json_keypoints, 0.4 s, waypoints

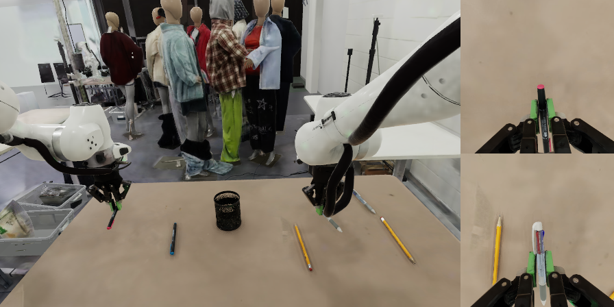R 510 -290 73, 3 1 -100, 32 -95 0, 9. L 556 360 70, 0 0 -100, 17 -99 0, 9. Camera -148 -82 579, 90 7 -43, 5 -100 -7
{"right": {"points": [507.3, -291.1, 192.9, 505.7, -276.5, 72.9, 515.1, -304.2, 72.9]}, "left": {"points": [556.1, 360.3, 189.6, 558.9, 345.9, 69.6, 553.8, 374.9, 69.6]}}

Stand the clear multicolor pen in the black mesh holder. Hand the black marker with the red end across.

{"right": {"points": [478.8, -159.1, 265.8, 533.1, -148.8, 158.8, 535.9, -168.6, 160.2]}, "left": {"points": [556.1, 360.3, 189.6, 558.1, 350.6, 69.6, 554.6, 370.3, 69.6]}}
